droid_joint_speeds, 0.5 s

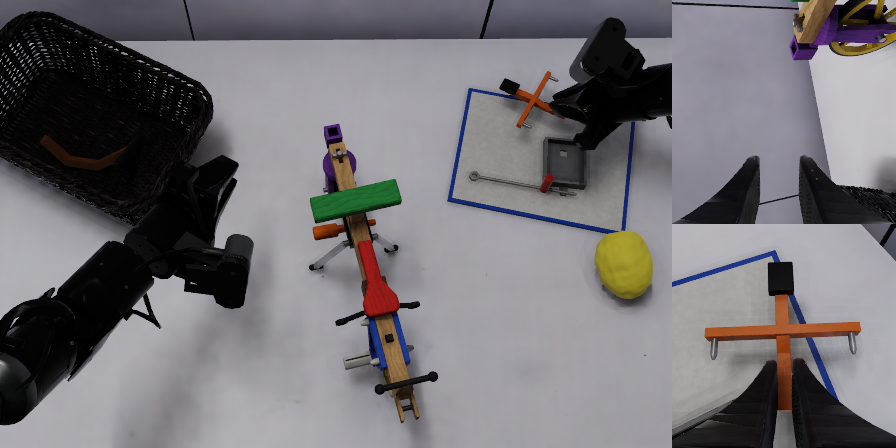R joints -6 150 -130 42 64 -84, 579 -262 57, 35 57 -74, 85 -53 0, 7. L joints -16 89 -38 29 -31 73, 408 132 184, 83 -46 -31, -26 17 -95, 20. Camera 28 14 931, 40 0 -92, 1 -100 0

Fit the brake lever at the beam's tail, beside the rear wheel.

[0.30, -0.23, 0.04, -0.17, -0.01, 0.59, 1.00, 0.00, 0.00, 0.00, 0.00, 0.00, 0.00, 0.80]
